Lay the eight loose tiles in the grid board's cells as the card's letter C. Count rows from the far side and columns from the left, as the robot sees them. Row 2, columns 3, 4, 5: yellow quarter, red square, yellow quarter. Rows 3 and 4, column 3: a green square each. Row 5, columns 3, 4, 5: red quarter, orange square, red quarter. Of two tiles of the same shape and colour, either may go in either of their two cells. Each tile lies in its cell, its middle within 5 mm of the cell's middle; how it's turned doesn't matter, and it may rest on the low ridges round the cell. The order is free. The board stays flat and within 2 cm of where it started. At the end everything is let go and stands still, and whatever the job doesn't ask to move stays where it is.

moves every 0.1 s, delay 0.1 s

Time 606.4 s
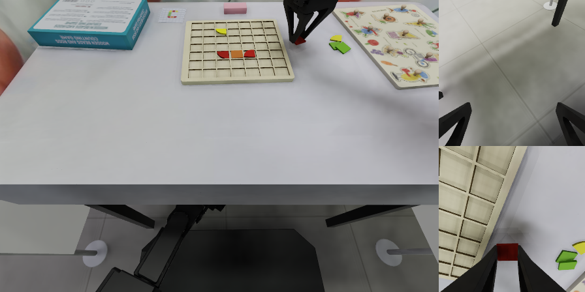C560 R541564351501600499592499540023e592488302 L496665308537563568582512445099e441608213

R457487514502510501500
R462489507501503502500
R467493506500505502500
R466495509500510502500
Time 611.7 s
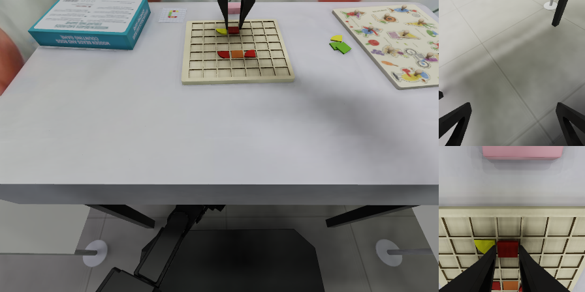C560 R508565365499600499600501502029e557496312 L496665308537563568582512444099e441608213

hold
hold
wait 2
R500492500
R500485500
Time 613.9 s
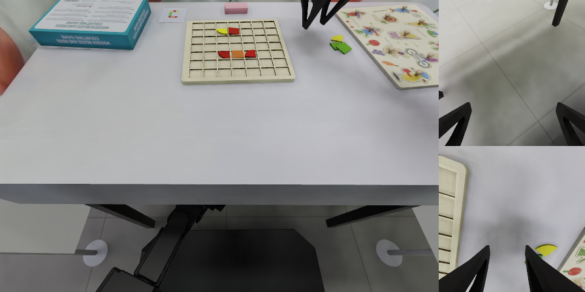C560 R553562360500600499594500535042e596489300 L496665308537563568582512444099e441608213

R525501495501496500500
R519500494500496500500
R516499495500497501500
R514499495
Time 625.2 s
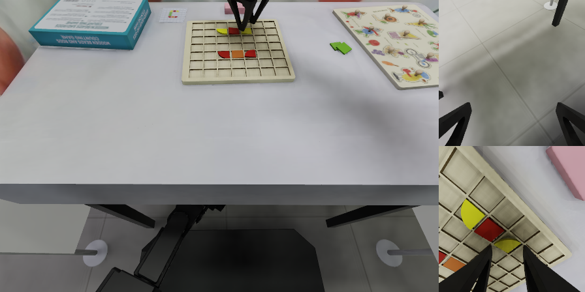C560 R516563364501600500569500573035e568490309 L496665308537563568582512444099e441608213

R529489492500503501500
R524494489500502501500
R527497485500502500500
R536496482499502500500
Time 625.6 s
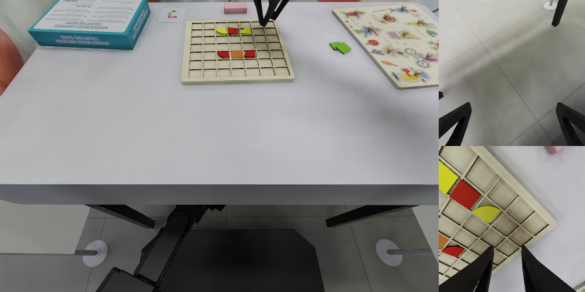C560 R527561361500600500572500570033e578487306 L496665308537563568582512444099e441608213

R531495490500503500500
R528496490500503500500
R530497487500502500500
R536497484500502500500
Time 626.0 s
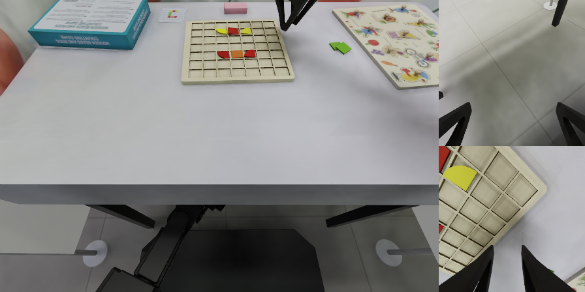C560 R538561357500600499574501567033e588486302 L496665308537563568582512444099e441608213

R531496490500503500500
R528497489501503500500
R530498487501503500500e530503483
R535498483500503500500e535505480
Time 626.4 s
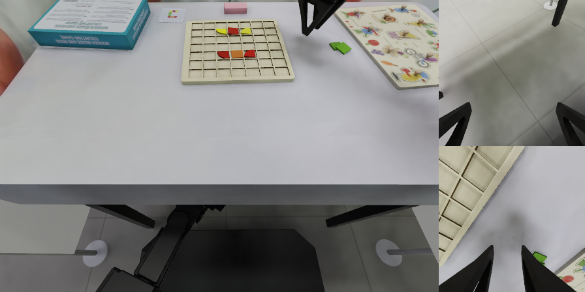C560 R549562353501600500577499564033e598485297 L496665308537563568582512444099e441608213

R527497489500503502500
R519501490500501502500
R516502490500501501500
R517503488
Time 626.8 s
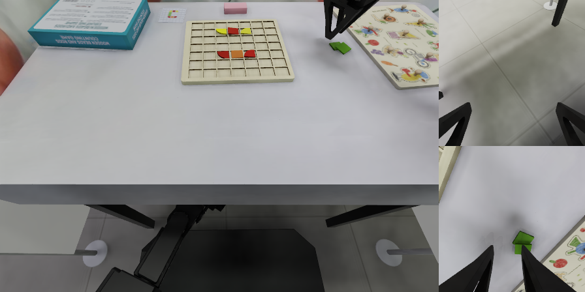C560 R560562350500600500579499561033e607487292 L496665308537563568582512444099e441608213

R520502491500502501500
R517502492
R513501492499501500500
R510501493
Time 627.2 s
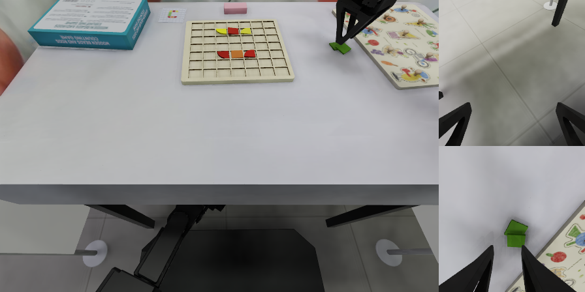C560 R566563348500600500581500559033e611488289 L496665308537563568582512444099e441608213

R509501494500501500500
R507503496e509506495
R505504498e506507498
R501505500
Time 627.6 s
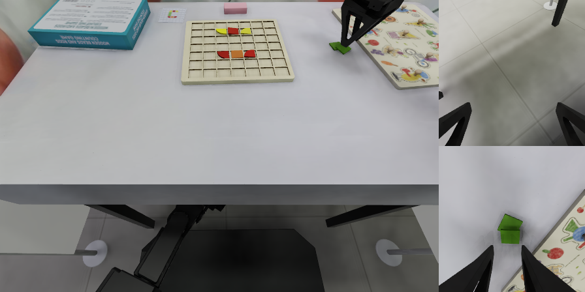C560 R568564348501600500581499559033e613488289 L496665308537563568582512444099e441608213

R501502501
R501499501
R502497501
R502497501
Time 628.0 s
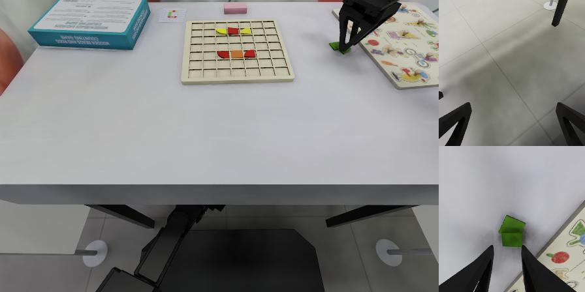C560 R568566347501600499581500559033e613490289 L496665308537563568582512444099e441608213

R501497501
R501497501
R502498501
R502499501
R503499501
R502499501
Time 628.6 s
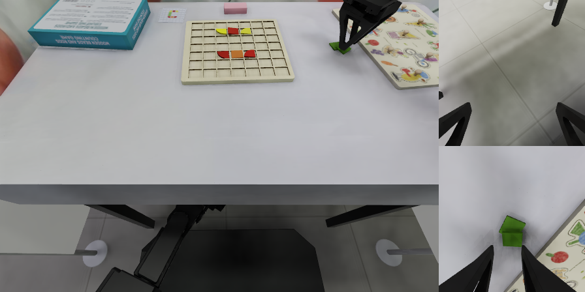C560 R568565347500600500581500559033e613490289 L496665308537563568582512444099e441608213

hold
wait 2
R501500501
R502501503500498500500
R501504503
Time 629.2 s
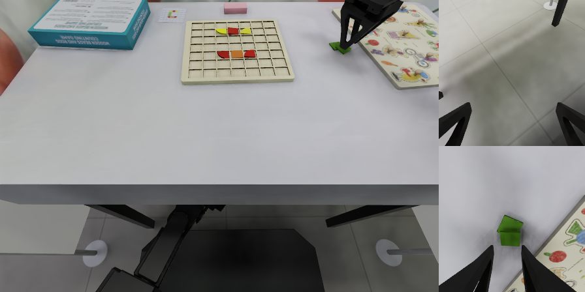C560 R568565348500600500580500559033e613490289 L496665308537563568582512444099e441608213

R501507502
R500506499
R499503499
hold
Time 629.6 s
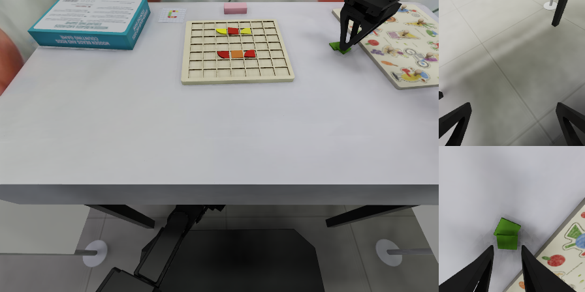C560 R569566348500600500580500560033e613491289 L496665308537563568582512444099e441608213

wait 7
R500505499
R499508498
R499509497
R499509497
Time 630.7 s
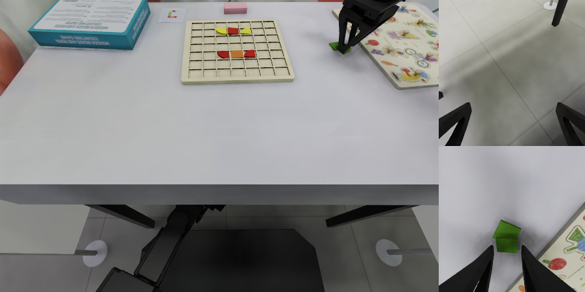C560 R569568349499600501580500560033e613491289 L496665308537563568582512444099e441608213

R500507498
R500506498
R500504498499500500486
R500504497499500500486
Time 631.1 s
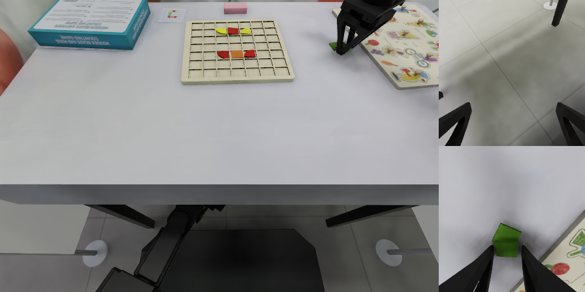C560 R569569349499600501580500560029e613492289 L496665308537563568582512444099e441608213

R501504497499500500493
R500504497
R500504497
R500504497
R501491498499500499506
R500478498
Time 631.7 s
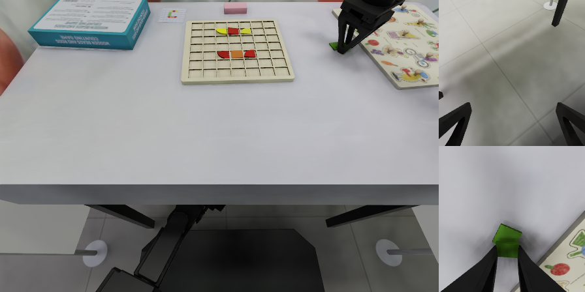C560 R569569348499600501580500560023e613492290 L496665308537563568582512444099e441608213

R485475500500494500500
R468473503502487502500
R466479502502487501500
R460481503502487502500
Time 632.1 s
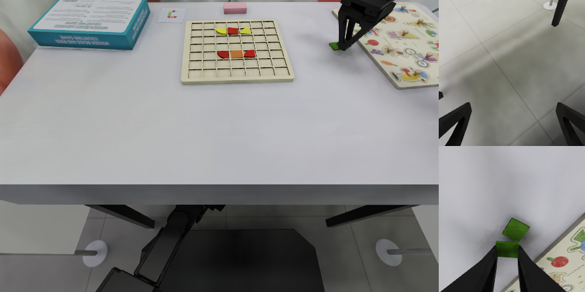C560 R565566347501600498575500566023e611490290 L496665308537563568582512444099e441608213

R459482503502485502500
R462484503502487502500
R461485504502487501500
R461487504502486501500
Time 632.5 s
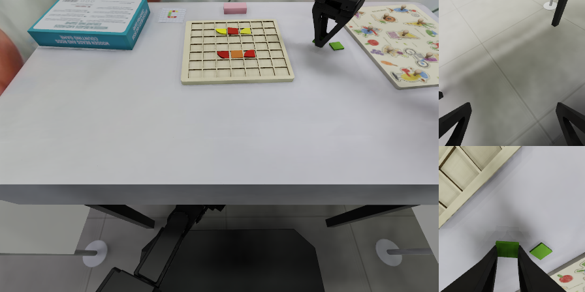C560 R551563346501600498561501580023e604488295 L496665308537563568582512444099e441608213

R464487506503488501500
R463489505502488501500
R463491505502487501500e471491511
R465492506502488501500e471490510
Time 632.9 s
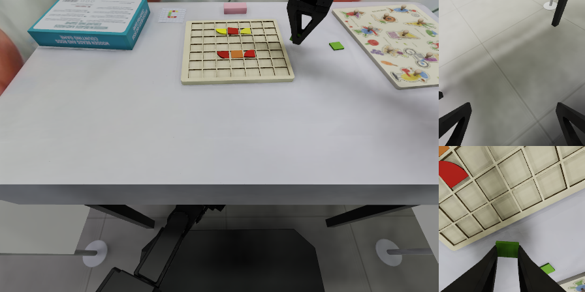C560 R538561346500600499545501590023e595487300 L496665308537563568582512444099e441608213

R466492504501488500500
R466489506502488501500
R467490506502490501500
R463491505502489501500
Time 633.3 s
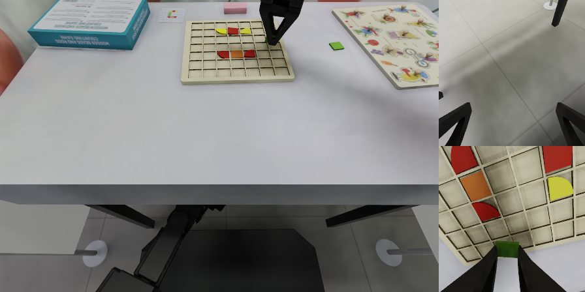C560 R526562346501600498527501596023e584486304 L496665308537563568582512444099e441608213

R462493504501487501500
R464494505502488501500e467495506
R468495505502490502500e470495504
R478495506502493500500
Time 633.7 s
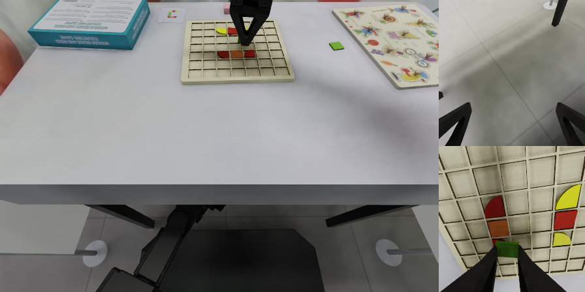C560 R512562346500600498509502600023e573487307 L496665308537563568582512444099e441608213

R483494507502495500500
R485494506502495500500
R485496504502496500500
R487497503502497501500
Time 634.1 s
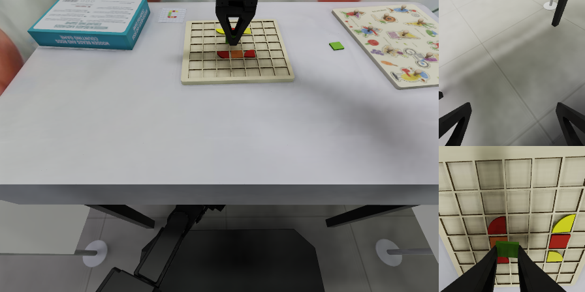C560 R506562347500600499501501600023e566487308 L496665308537563568582512444099e441608213

R488496503501496501500
R491495503e490495499
R492496505e491496499
R497498506
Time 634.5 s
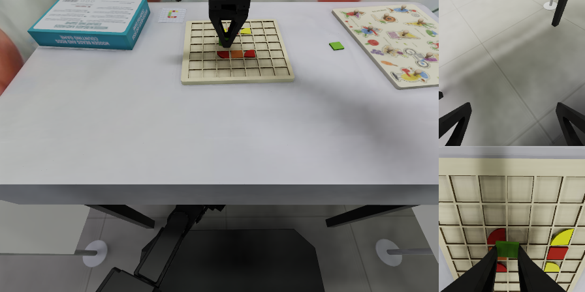C560 R503564347500600498497502600023e563488309 L496665308537563568582512444099e441608213

R497497508
R497497506
R497497503
R497497502
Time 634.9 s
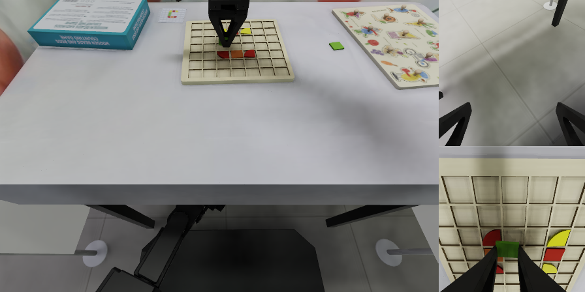C560 R503564348499600499497501600023e562488309 L496665308537563568582512444099e441608213

R497496503
R497496503
R497496502
R498496501
R499496501
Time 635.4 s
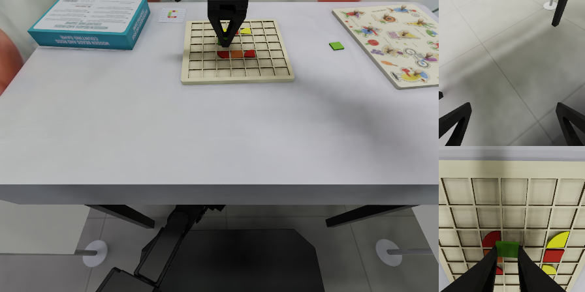C560 R503564348499600499497501600023e562488309 L496665308537563568582512444099e441608213

R499496502
R499497501
R499498501
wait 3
R499501502
R499503504
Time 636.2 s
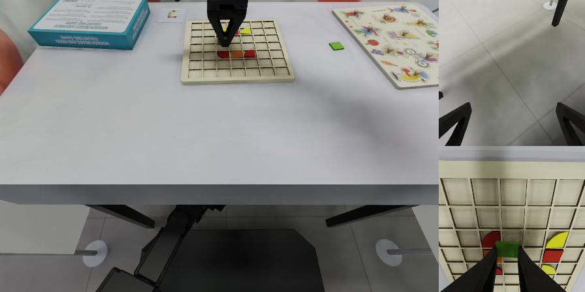C560 R502564349500600499497501600023e562488309 L496665308537563568582512444099e441608213

R499503504
R499505503
R499508501
R500508500
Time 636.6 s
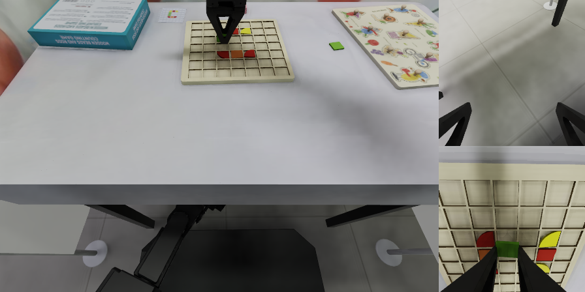C560 R502563350500600501497499600023e561488309 L496665308537563568582512444099e441608213

R500508498
R500506499
R500505498
R500505498
R501505498
R500505498
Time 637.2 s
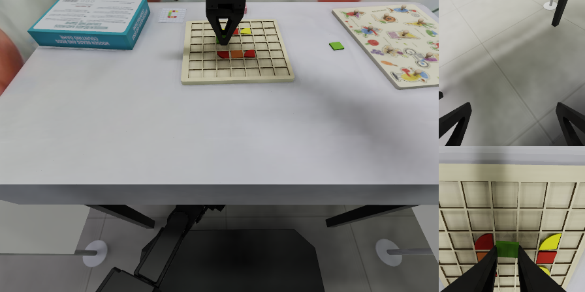C560 R502564350500600500497500600023e560489310 L496665308537563568582512444099e441608213

R500503499
hold
hold
hold
R501500500500500500514
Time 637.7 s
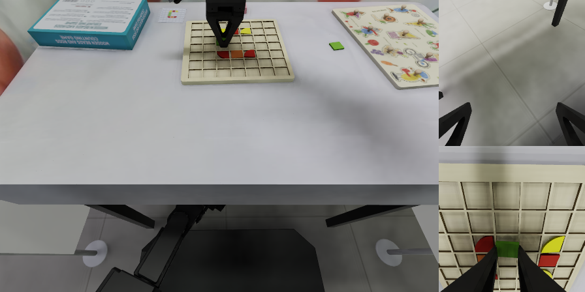C560 R502565350499600500497500600023e560489310 L496665308537563568582512444099e441608213

R501500500500500500507
hold
hold
hold
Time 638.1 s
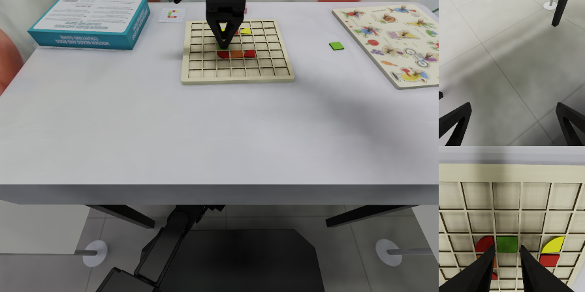C560 R502565350499600500497500600030e560489310 L496665308537563568582512444099e441608213

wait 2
R501493500
R500486500
R511483500500508500514
R522480501501516501514
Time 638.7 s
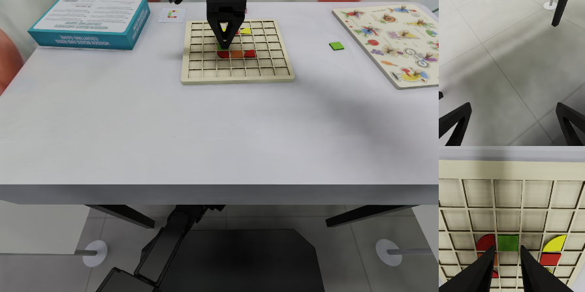C560 R502565350500600499499501600033e561489309 L496665308537563568582512444099e441608213

R533484498501518501509
R538491497500519500500
R535496494498517500500
R531496493498516500500
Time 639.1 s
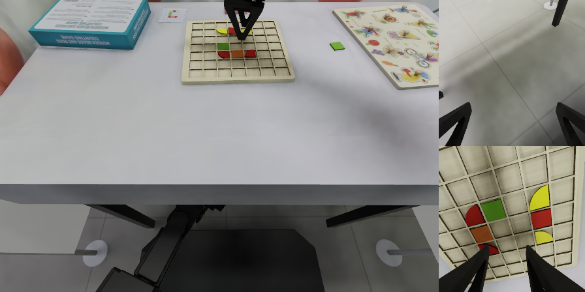C560 R514561351500600501527499596043e571484307 L496665308537563568582512444099e441608213

R533494495500518500500
R534494495500518500500e534498489
R534495494499518501500e535501489
R529496495499518503500
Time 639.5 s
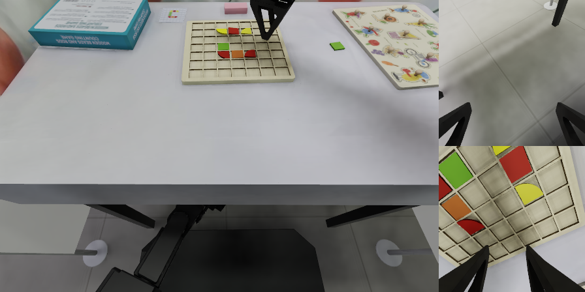C560 R528560351502600501552498585043e582483303 L496665308537563568582512444099e441608213

R528498494499517502500
R528498493499517501500
R531498494499518501500
R533497496500518501500e528503487
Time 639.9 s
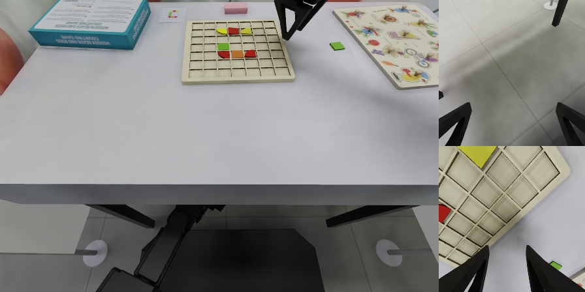C560 R539561351501600500573499568043e592484300 L496665308537563568582512444099e441608213

R533497496500518501500e528505487
R530498496500518502500
R527501495499517502500
R523502494499515502500
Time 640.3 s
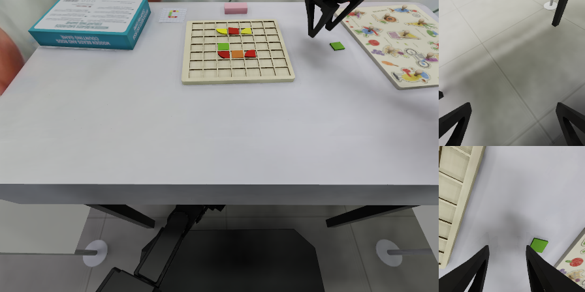C560 R553561351502600501589498545043e600485296 L496665308537563568582512444099e441608213

R517501495499510502500
R514503495499508502500e514507494
R513504495499509501500e512508495
R511505495499508502500
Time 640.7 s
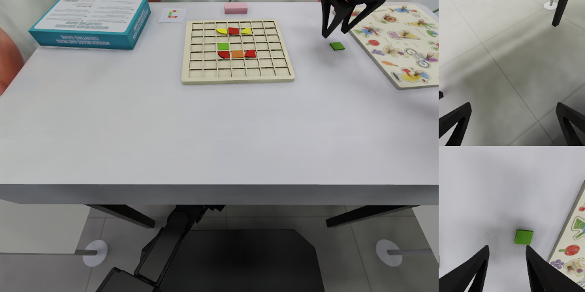C560 R561562351501600501596499529043e605486293 L496665308537563568582512444099e441608213

R508502497500505501500
R505499498500504501500
R504500497500504502500
R502502499500502502500
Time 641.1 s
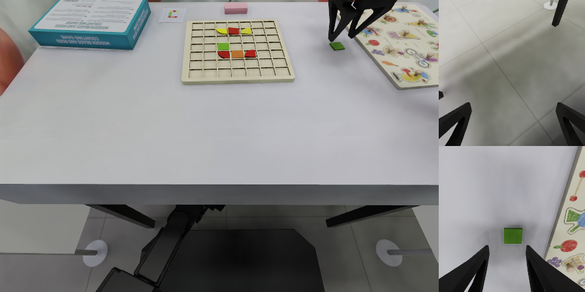C560 R565564351502600501598498521043e607488293 L496665308537563568582512444099e441608213

R501504500
R499505502
R498502501
R499499502
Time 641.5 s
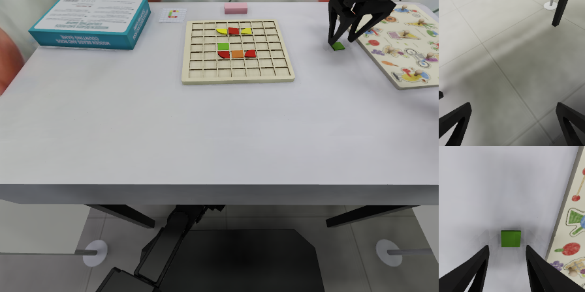C560 R565566351501600500598499521043e608489293 L496665308537563568582512444099e441608213

R499497502
R499497502
R499497502
R500497502
R499497502
R499498501
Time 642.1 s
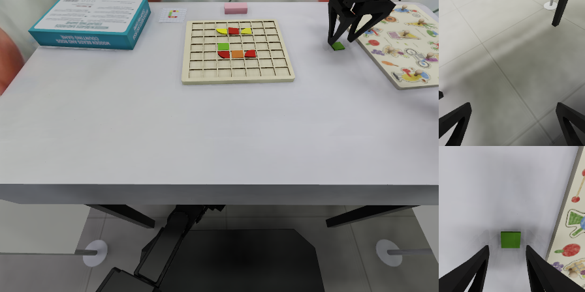C560 R565566351501600500598499520043e608489293 L496665308537563568582512444099e441608213

hold
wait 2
R502502501
R504505502
R504510501
